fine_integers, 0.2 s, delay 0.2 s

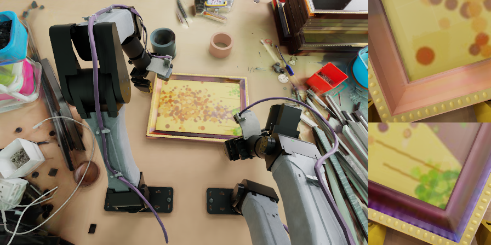R 176 -163 17, 33 14 -93, 34 -94 -2, 78. L 410 136 13, -10 -29 -95, -94 33 0, 78. Camera 34 13 570, 35 2 -94, 2 -100 -1
17595,-16304,1682,-29672,-5106,-5470,7768,40962,13581,1312,16603,-23470,2666,7779

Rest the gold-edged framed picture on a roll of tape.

21103,-17625,2231,-28144,-6941,-8174,7708,37097,14609,1398,17466,-20258,4132,7722
